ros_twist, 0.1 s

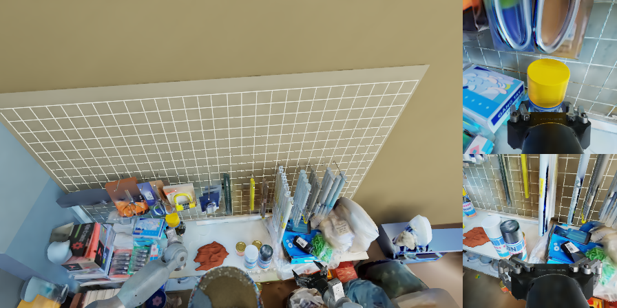R 306 -323 198, 79 23 -56, 29 -96 1, 104. L 609 276 114, 81 20 -54, 25 -97 2, 66. Camera -55 -17 1283, 70 -3 -71, -8 -100 -3

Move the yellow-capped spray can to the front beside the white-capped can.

right_twist: {linear: {x: 0.000, y: 0.000, z: 0.000}, angular: {x: 0.00, y: 0.00, z: 0.00}}
right_gripper: {position: 0.104}
left_twist: {linear: {x: -0.060, y: 0.005, z: 0.043}, angular: {x: -0.01, y: 0.01, z: -0.09}}
left_gripper: {position: 0.025}
